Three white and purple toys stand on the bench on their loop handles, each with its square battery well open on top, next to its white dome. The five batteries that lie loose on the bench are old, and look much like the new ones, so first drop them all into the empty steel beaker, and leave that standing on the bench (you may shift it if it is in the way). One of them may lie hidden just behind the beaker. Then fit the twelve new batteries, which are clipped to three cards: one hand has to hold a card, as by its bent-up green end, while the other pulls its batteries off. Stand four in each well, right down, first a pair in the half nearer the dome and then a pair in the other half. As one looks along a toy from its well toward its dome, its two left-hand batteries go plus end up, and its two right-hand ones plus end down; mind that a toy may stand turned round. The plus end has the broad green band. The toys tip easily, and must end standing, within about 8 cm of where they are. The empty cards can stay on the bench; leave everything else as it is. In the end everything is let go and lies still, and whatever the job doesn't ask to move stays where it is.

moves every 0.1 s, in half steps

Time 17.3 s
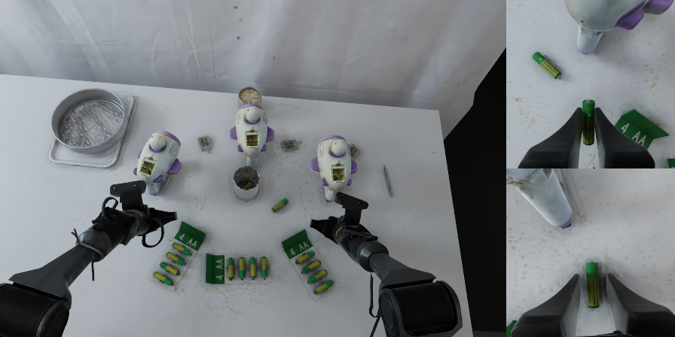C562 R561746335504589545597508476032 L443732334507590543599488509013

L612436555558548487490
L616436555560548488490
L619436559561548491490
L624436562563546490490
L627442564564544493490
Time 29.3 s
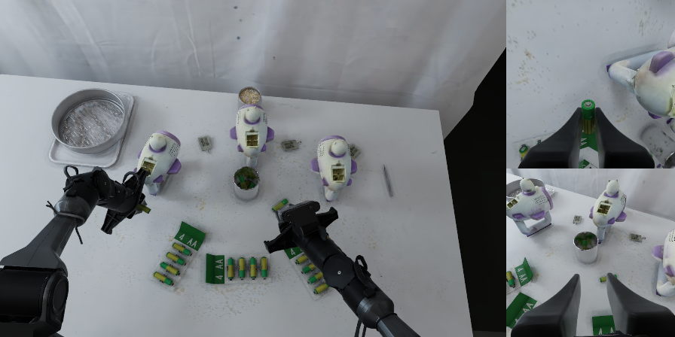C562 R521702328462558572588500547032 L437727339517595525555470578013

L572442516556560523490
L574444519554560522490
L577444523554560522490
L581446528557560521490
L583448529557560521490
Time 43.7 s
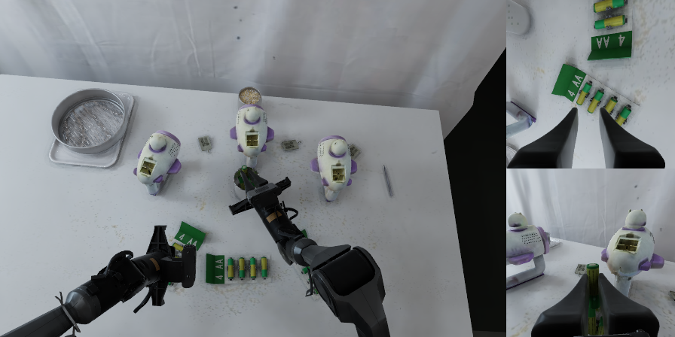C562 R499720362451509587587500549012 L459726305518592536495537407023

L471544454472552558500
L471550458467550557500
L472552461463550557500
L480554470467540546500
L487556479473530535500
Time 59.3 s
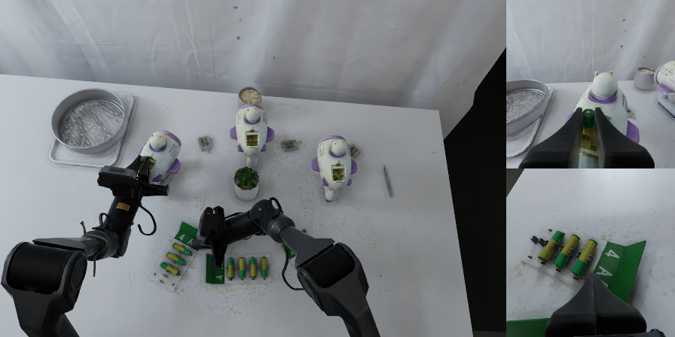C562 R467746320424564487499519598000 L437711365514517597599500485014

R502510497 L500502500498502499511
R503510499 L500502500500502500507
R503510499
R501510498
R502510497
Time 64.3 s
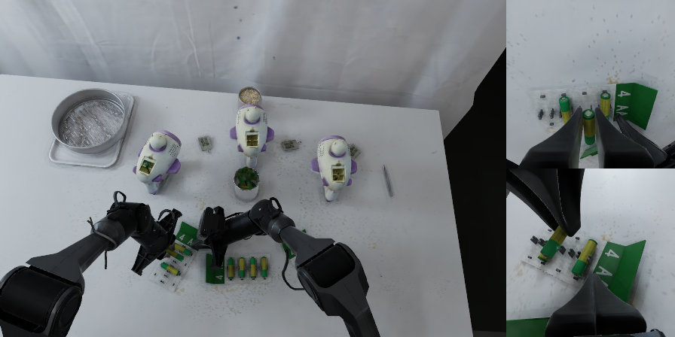C562 R467746320424564487499519598000 L453738314516599502552490585013

R502510497 L479432529561538503490
R501510498 L476440537565542507490
R501508498 L478442543566544510490
R501508498 L477442544565544514490
R501510498 L477442544565544519490
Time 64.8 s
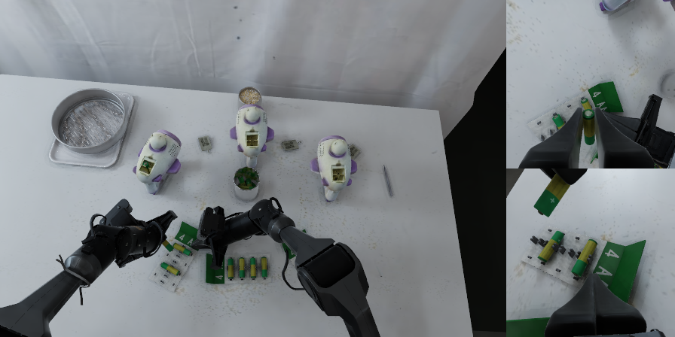C562 R467746320424564487499519598000 L449727320519591537575462555013

R501508498 L476442546565542523490
R501510498 L476442546566542526490
R502510497 L475440548565540531490
R502510497 L474438550565538535490
R501510498 L471434550566534538490
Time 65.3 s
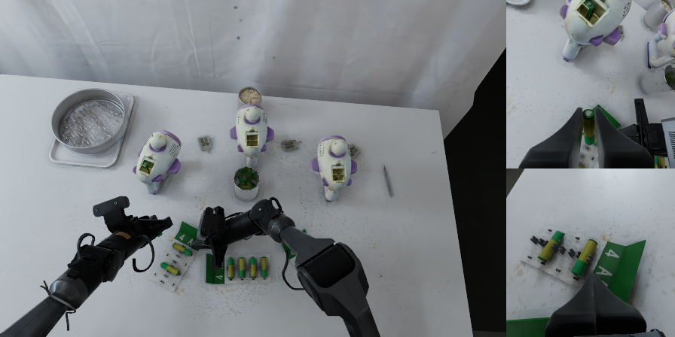C562 R467746320424564487499519598000 L445718328519573566592464514013

R501508498 L471430550564534541490
R501508498 L470424552565530544490
R501510498 L471420555564526546490
R501510498 L471420550557520542490
R502510497 L471424546549512535490
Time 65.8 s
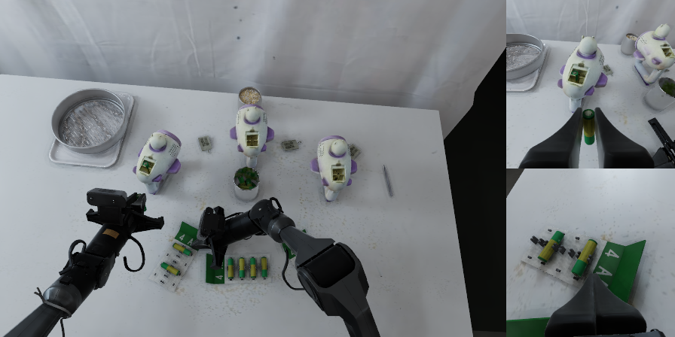C562 R467746320424564487499519598000 L439706338517548586599492485012

R502510497 L481448529532506521490
R501510498 L491470516517504510490
R501508498 L495484509509502505490
R501510498 L497490505
R501510498 L497490505
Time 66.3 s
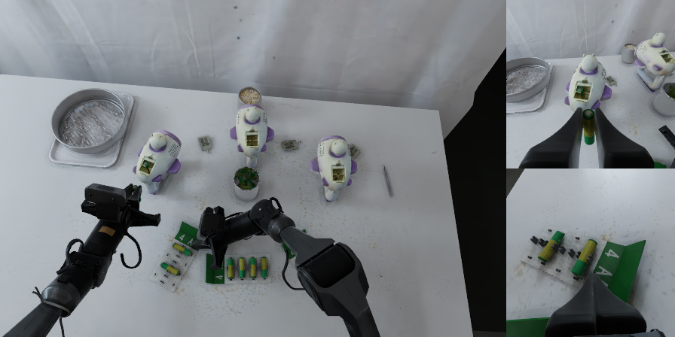C562 R467746320424564487499519598000 L438702341517541590598501481012

R501510498 L497488505
R502510497 L497490505
R502510497 L498492503
R502510497 L499494502
R501510498 L501496503
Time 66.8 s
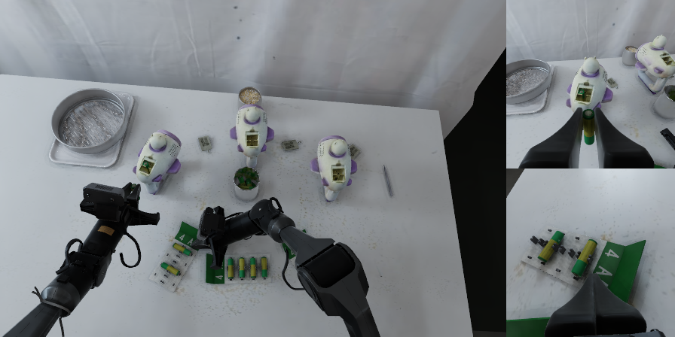C562 R467746320424564487499519598000 L438701341516540590598501482012

R501510498 L501496503
R501510498
R502510497
R502510497 L506490529508500498490
R501510498 L513482558515502497490
R501508498 L515472582526500494490
R501508498 L516466592534500492490
R501510498 L514474584532500493490
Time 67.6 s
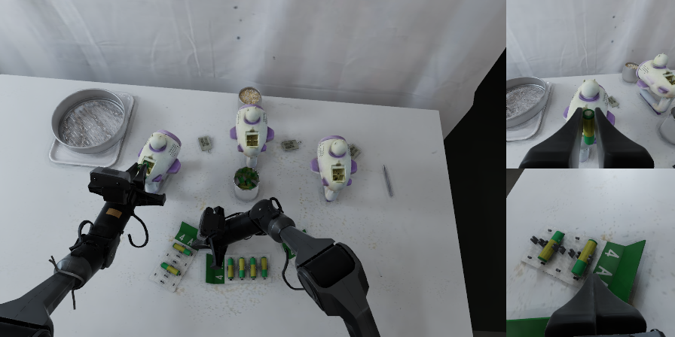C562 R467746320424564487499519598000 L440699355518527595598501481012

R501510498 L509484572526500494490
R501510498 L504506549515498497490
R501510498 L500522532508498498490
R502510497 L498524515
R502510497 L500520509
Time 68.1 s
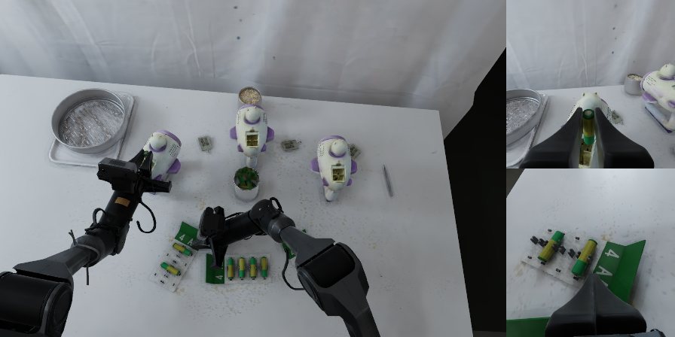C562 R467746320424564487499519598000 L442701363519519596598500481012

R502510497 L498516503
R501510498 L497518501
R501508498 L498522499
R501508498 L498524499
R501510498 L498528499
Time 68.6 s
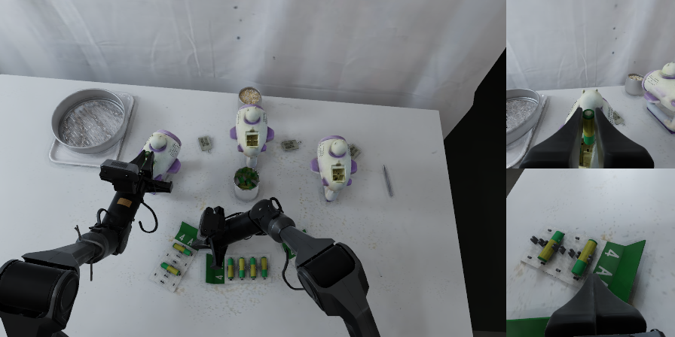C562 R467746320424564487499519598000 L442704364519516597598500481012

R501510498 L499530497
R501510498 L499540497
R501510498 L498548496
R501510498 L499538495
R502510497 L500524493
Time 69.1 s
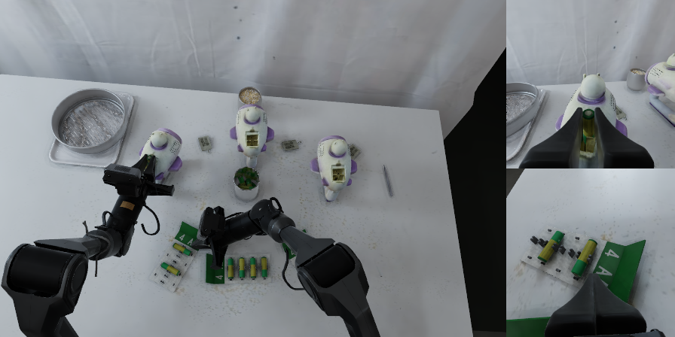C562 R467746320424564487499519598000 L442710365519517597598500481012

R502510497 L500510493
R502510497 L500508493
R501510498 L500508493
R501508498 L499508495
R501508498 L499508495
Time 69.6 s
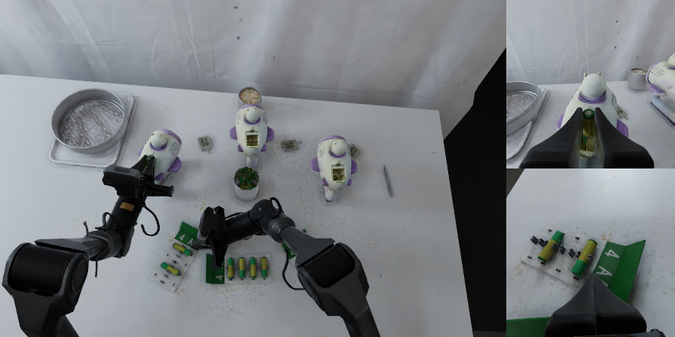C562 R467746320424564487499519598000 L441711364518517597598500482012

R501510498 L499506497
R501510498
R501510498
R501510498
R501510498
R502510497
R502510497 L500500500500502500514
R502510497 L500500500500502500511
R501510498 L500500500500500500507
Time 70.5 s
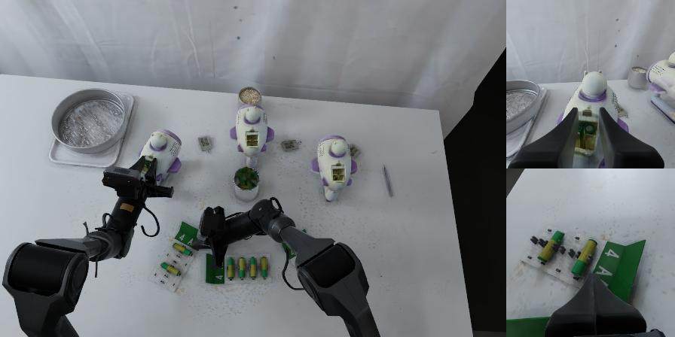C562 R467746320424564487499519598000 L441711364518517597598500482022

R501508498
R501508498
R501510498
R501510498 L500484477497500498500
R501508498 L496468454492500493500
R501510498 L504482421473496478500
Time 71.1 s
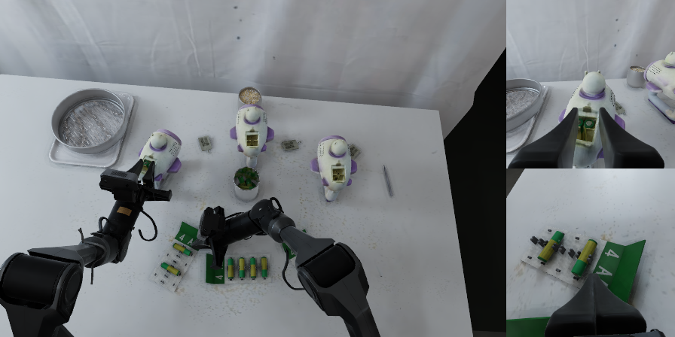C562 R467746320424564487499519598000 L440709359518520596598498482022

R501510498 L512504399455492463500
R501510498 L518530395442488453500
R501510498 L515544401436482447500
R501510498 L516546412435476449500
R502510497 L514546418435474449500
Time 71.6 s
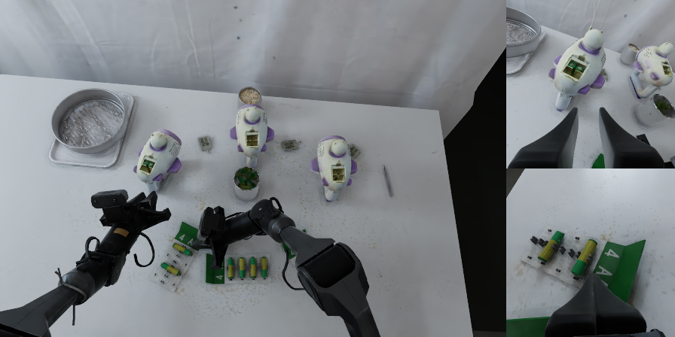C562 R467746320424564487499519598000 L443714339519550584593464501022

R502510497 L515546421433470452500
R501510498 L517544427434468455500
R501510498 L520538433434468462500
R501510498 L521534438433466464500
R501510498 L520534440432462470500
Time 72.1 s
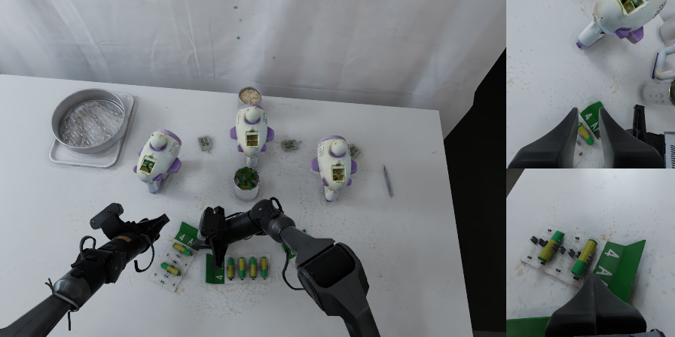C562 R467746320424564487499519598000 L446724324519580557576452543022

R501510498 L520536440431462476500
R501510498 L519544439428462482500
R502510497 L517548438426462488500
R502510497 L518552441425464494500
R501510498 L516554444423464497500
